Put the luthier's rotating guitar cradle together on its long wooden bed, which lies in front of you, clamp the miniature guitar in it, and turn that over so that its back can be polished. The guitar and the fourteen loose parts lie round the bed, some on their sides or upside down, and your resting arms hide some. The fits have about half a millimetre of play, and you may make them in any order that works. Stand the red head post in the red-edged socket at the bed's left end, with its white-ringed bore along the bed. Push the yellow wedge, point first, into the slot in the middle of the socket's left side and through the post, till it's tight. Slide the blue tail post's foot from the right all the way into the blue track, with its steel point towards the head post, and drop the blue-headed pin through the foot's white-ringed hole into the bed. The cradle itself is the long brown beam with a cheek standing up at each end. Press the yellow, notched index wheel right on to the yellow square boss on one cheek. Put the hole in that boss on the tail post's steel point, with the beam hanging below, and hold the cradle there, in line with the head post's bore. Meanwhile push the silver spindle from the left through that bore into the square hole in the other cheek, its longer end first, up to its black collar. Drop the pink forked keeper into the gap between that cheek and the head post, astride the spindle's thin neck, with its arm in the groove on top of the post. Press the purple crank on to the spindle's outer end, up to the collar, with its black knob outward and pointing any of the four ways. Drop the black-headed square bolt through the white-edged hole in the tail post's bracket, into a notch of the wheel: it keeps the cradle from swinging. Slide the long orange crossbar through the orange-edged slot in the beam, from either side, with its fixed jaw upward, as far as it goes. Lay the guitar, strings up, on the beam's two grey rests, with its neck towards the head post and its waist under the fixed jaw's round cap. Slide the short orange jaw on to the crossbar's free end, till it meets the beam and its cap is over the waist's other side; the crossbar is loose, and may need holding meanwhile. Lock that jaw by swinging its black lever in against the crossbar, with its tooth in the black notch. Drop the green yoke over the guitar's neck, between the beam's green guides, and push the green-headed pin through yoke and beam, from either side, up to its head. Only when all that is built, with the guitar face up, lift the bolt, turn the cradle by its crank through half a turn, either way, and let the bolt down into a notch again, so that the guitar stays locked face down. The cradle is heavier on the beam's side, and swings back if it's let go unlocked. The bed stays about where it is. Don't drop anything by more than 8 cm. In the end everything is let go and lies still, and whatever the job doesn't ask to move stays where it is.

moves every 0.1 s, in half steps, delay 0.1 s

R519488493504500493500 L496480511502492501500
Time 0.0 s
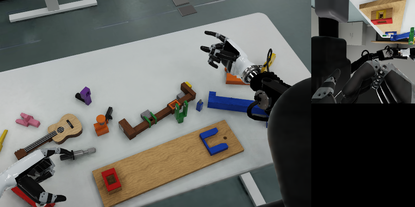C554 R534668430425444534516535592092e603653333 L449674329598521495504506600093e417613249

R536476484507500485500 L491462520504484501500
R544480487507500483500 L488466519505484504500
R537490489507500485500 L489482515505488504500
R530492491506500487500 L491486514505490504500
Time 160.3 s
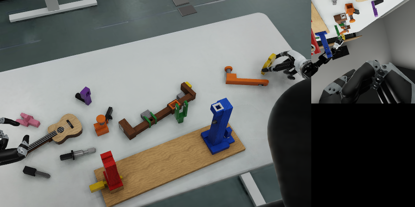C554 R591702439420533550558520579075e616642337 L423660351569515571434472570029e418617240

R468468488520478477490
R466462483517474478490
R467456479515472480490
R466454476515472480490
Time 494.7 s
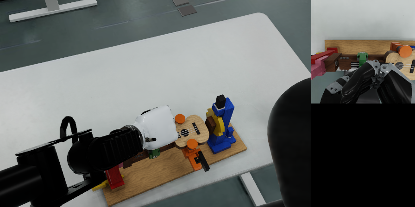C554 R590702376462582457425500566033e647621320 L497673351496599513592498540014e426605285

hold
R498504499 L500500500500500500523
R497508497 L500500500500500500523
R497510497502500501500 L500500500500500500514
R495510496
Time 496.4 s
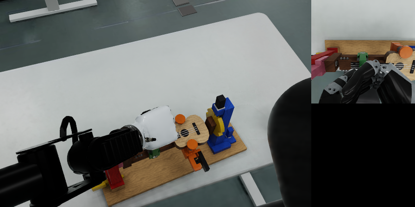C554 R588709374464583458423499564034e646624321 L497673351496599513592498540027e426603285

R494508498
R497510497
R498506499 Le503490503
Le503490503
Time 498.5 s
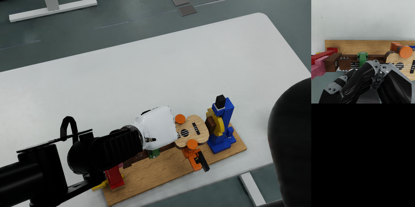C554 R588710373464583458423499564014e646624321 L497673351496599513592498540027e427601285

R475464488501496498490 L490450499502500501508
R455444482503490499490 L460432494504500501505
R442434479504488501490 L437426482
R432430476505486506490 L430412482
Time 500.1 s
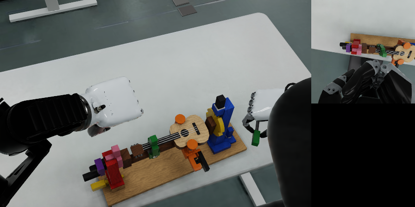C554 R559677358471585455410493544014e647613320 L479641343501600504588497548032e421590261

R488480492503496499490 L502498501495492496500
R484474491 L504498501493492496500
R484474491504496501490 L504498499493494496500
R484474491 L502498501495492496500
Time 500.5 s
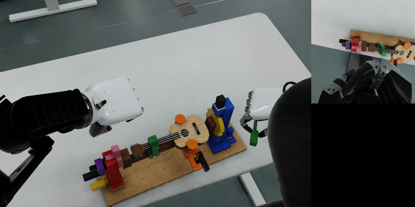C554 R556673356473585456409492542014e647612320 L479641342503600499585497552032e422590262

R484476491502496501490 L501498503495492496500
R484474491 L504498499493492496500
R489482494502498501490 L502498501496494499500
R487486494504498499490 L499498502496496499500
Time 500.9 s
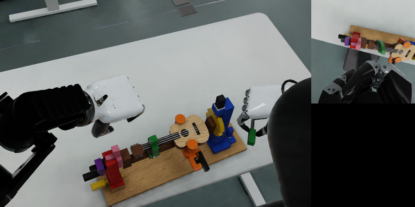C554 R553668354473586456409492540014e646611321 L480641342506600495582498557032e422589263

R482484490 L502498501495494496500
R476480488502496501490 L504496501493492496500
R476480488 L504498499493492496500
R476480488502496501490 L502498501495492496500
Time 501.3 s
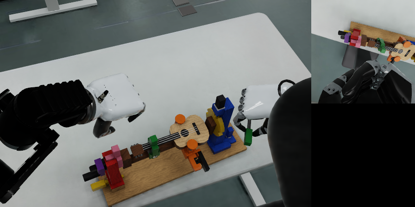C554 R550665352474586457408491539014e645611322 L481641342509599491579498561032e422589264

R476480488 L502498501495492496500
R476480488504496501490 L504496499493492496500
R485486493 L502498501497496497500
R483492493 L499498502497496497500
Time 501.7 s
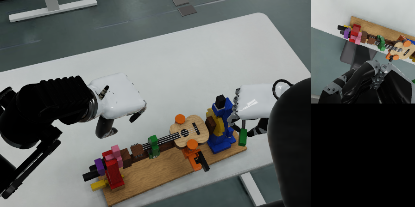C554 R546662350474587458407490537014e644611324 L482641341513598487576498565032e423589265

R478494491503496499490 L500498500495492496500
R470492488503494499490 L502498501495492496500
R470492490502494501490 L504498499495494496500
R470492488 L503498499493492496500
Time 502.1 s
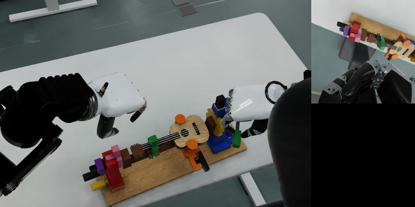C554 R541661348476588458406490534014e641612328 L483641341517597484573499568032e423589266

R470492488504496501490 L502498501493492496500
R470492488504494499490 L504498501495492496500
R482494492 L502498501496494499500
R478498495 L503498499496496499500
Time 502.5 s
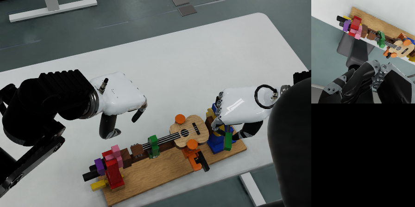C554 R536660346477588459406490531014e637613331 L483641341520596480569500572032e423589267

R474502496504498501490 L503498499495494496500
R470502490503494503490 L503498499495492496500
R470502488501494503490 L503496499495492496500
R471504493502496501490 L503496499493492496500
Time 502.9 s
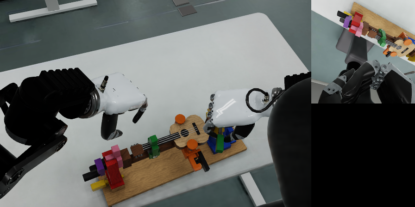C554 R532660345477589460405488530014e634614334 L484640340524595478566501575032e423588267

R471504493504496501490 L503498499493492496500
R469504492 L502498501495492496500
R479502493
R481504494502496501490 L502498501497496497500
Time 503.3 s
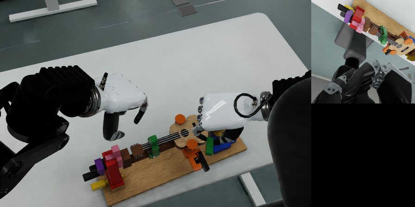C554 R526661344477589461405487528014e629616337 L485640340528593475562503578032e424588268

R478508495 L503498499495494496500
R473510493504496501490 L503498499495492496500
R471510493504496501490 L503498499493492496500
R471510491502496501490 L503498499493492496500
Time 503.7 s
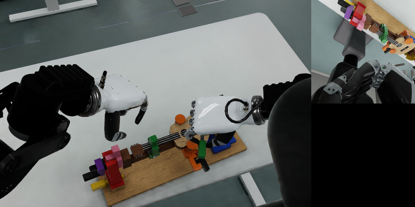C554 R521663342477590463404486525014e624618339 L486640339532590472558505581032e424588268

R471510491502496501490 L503498499495492496500
R471510493504496501490e474522510 L503498499495492496500
R481506494e484518505 L503498499496494499500e505488497
R483510493500496500490 L501500498496494499500e505488497
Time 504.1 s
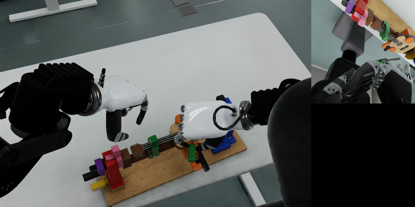C554 R517665341477591464404485523014e620620341 L486640338536588470554506584032e424587268

R478512495 L504492499497494497500
R473512492500496500490 L503498497495494496500
R471512491 L503500499495492496500
R471512493502496501490 L503498499493492496500
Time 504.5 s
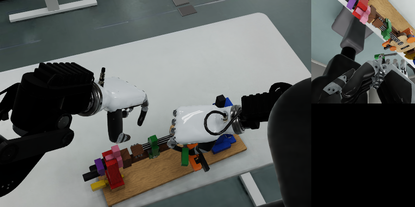C554 R512667340478591464403485521014e616622343 L487640338540586469550508586032e425586268

R471512491 L503498497493492496500
R471512491502496501490 L503498499495492496500
R481506494
R492502498 L504500493489488494500
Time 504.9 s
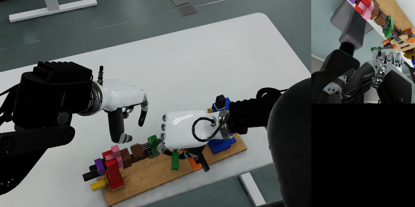C554 R507669339479591465403485519014e611624344 L488639337544584468546510588032e425586269

L511502487481476488500
L508504488481472488500
L507506490481472488500
L506508489479472487500
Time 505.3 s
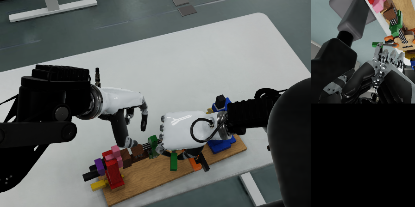C554 R507670339479591465403485518014e610624344 L490640335557575466531519593032e425585269

L506512489479474487500
L503516490479474487500
L502520492479472487500e507488498
L501522492479472487500e507486498
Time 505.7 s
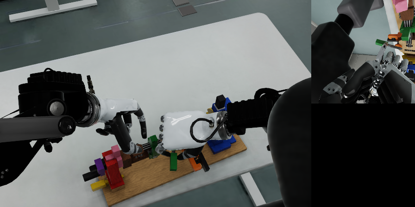C554 R507670339479591465403485518014e610624344 L491644332571562467514533593033e426584268

L504514495481474488500
L501516496479474487500
L501520496480474485500
L499522497480472483500
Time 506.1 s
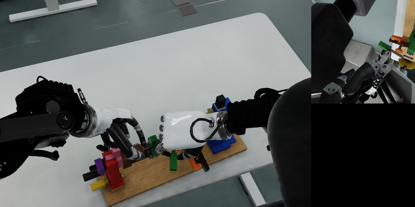C554 R507670339479591465403485518014e610624344 L492647331583550474500547588033e426583268

L497522497480472483500e506490500
L496520499480472485500e508486501
L505508504483476486500
L503520499480474485500
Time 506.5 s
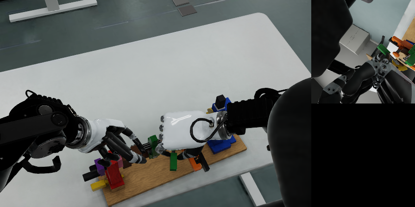C554 R507670339479591465403485518014e610624344 L492652330592536486489560579033e427582268

L503524499478474484500
L504524495476474484500e508492513
L504526495475474486500e512488516
L510516501479478487500
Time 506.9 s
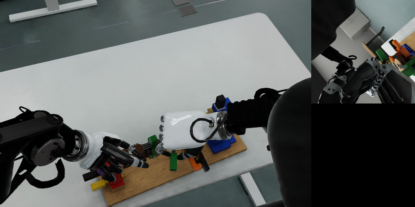C554 R507670339479591465403485518014e610624344 L493657329597523500482575564033e427582270

L509522497477476486500
L506528495475474486500
L507528492475476486500
L507530492475478486500e508500521
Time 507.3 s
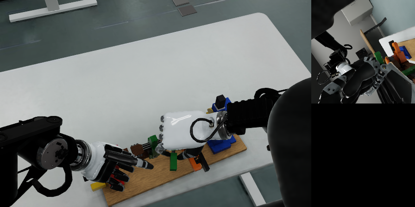C554 R507670339479591465403485518014e610624344 L495661328598513517481588544033e428583273

L504528493475478486500e510498522
L504514499486488491500
L503516499488488492500
L503518499484486491500
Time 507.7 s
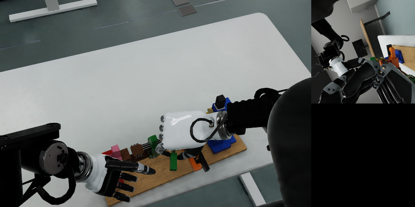C554 R507670339479591465403485518014e610624344 L496665327596508526484594531033e429584276

L501522496484486491500
L499514497491492495500
L501512498491492495500e508498513
L502514501490488493500e509498518
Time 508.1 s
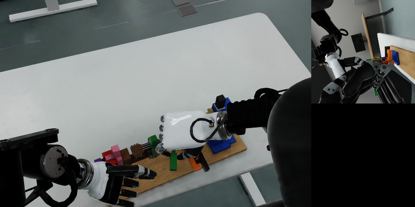C554 R507670339479591465403485518014e610624344 L497668326594506533487597520033e429585278

L506512502490490493500
L504512501490490493500
L502510501493494496500
L503506503495494496500
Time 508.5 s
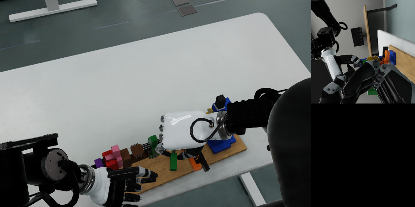C554 R507670339479591465403485518014e610624344 L498671326592504540491599512033e430586281

L506504506497494497500
L506504506497494497500
L506504506497494497500
L506504506497496497500e510496514
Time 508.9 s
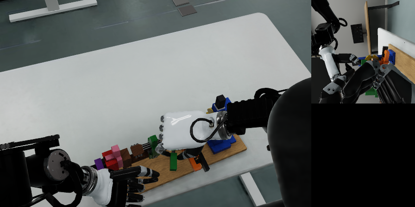C554 R507670339479591465403485518014e610624344 L499671327590503544493599509033e430587282

L509502505497496497500e512496516
L510500507497496497500
L508502507497494497500
L506504506497494497500
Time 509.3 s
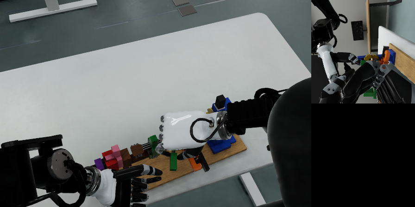C554 R507670339479591465403485518014e610624344 L500672328588502547495600505033e432587284

L508504507497496497500
L507504504496496499500
L501502503
hold
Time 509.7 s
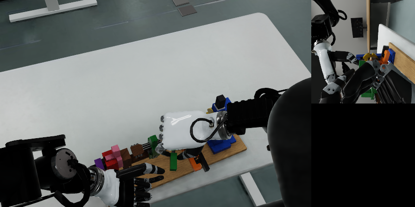C554 R507670339479591465403485518014e610624344 L502673329587502550496600502033e432587286

hold
hold
L503498505
L506498506
L508500507502502501500
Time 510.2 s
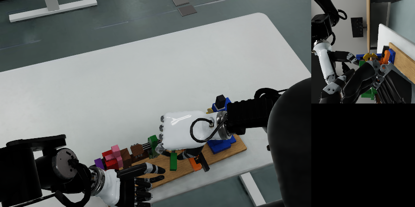C554 R507670339479591465403485518014e610624344 L502672329587502550496600502033e432587286

L508500507
L508500507
L506502506
L506502506500502500500
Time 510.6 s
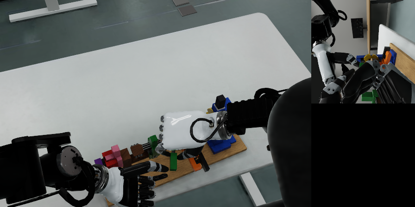C554 R507670339479591465403485518014e610624344 L504672330587502549496600503033e433587287

L506500506
L508500507
L508500507
L506502506
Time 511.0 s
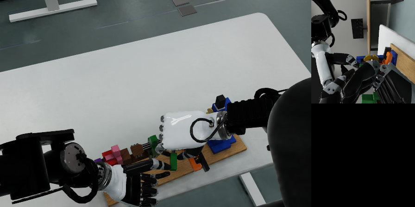C554 R507670339479591465403485518014e610624344 L505672331587502548496600503033e434588289

L505502506500502500500
L506500506
L509500505
L509502505
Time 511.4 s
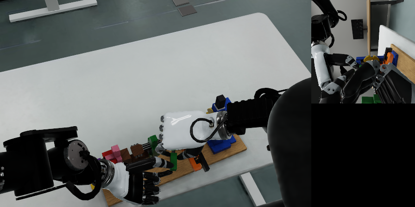C554 R507670339479591465403485518014e610624344 L507672332588502548497600503033e435588290

L508502507e515496513
L508500507500502500500e515496513
L508498507
L503500505
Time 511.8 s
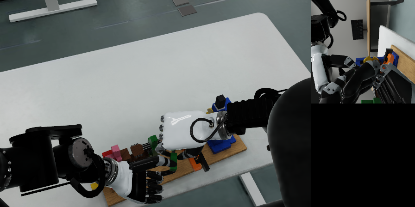C554 R507670339479591465403485518014e610624344 L509672333588502547497600503033e437587292

hold
hold
hold
L500500500500500500465
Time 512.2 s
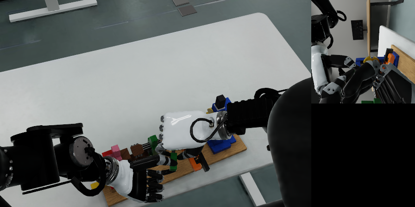C554 R507670339479591465403485518014e610624344 L509672334588502547496600503033e437587292

L500500500500500500465
L500500500500500500490
L500500500500500500490
L500500500500500500490
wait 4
R500500500500500500528
R500500500500500500528
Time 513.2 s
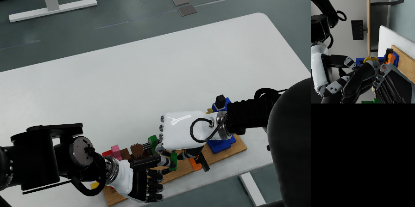C554 R507670339479591465403485518016e610624344 L509672334588502547497600503014e437587292

R500500500500500500518
R500500500500500500505
hold
hold
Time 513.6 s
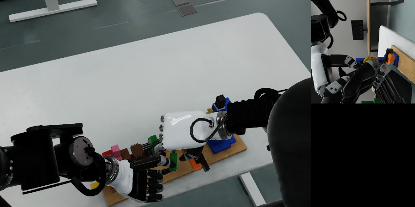C554 R507670339479591465403485518032e610624344 L509672334588502547497600503014e437587292

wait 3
R507490504499502502500
R512480508497504503500
R515476511496504505500
R515478513498506506500
R510486509
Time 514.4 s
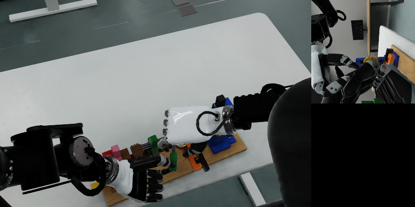C554 R509666340476590464404482521032e613623343 L509672334588502547497600503014e437588292

R514490509497506503500 L499508497500498500490
R520488509494508506500 L497516495501494498490
R525486514493512508500 L495522490499492497490
R525486514495512509500 L495522490499492497490
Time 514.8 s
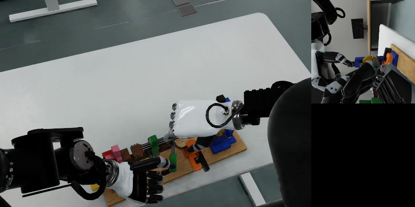C554 R512663342470588463406479526032e618623342 L508674333587501549497600503014e437589293

R524488512496512507500 L494518492499492497490
R524490512494512506500 L495520488497488497490
R525490512493512508500 L495524488497486497490
R527490515493512510500 L494526486497486495490
